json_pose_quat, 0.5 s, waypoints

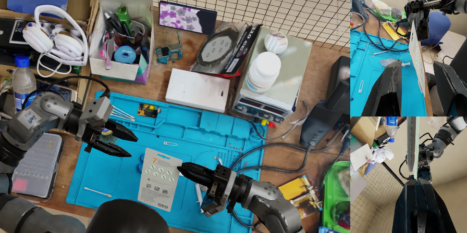R 203 -28 198, 10 99 -1, -82 9 57, 1. L 213 87 216, -10 -96 -27, -93 -1 37, 34. Camera 76 -48 1021, 26 8 -96, 28 -96 0
{"right": {"position": [0.203, -0.028, 0.198], "rotation": [0.355, -0.298, 0.647, 0.605], "gripper": 0.001}, "left": {"position": [0.213, 0.087, 0.216], "rotation": [0.519, 0.639, -0.475, 0.311], "gripper": 0.034}}

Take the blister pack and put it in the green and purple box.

{"right": {"position": [0.206, -0.034, 0.219], "rotation": [0.366, -0.389, 0.608, 0.588], "gripper": 0.000}, "left": {"position": [0.211, 0.057, 0.228], "rotation": [0.547, 0.642, -0.455, 0.288]}}
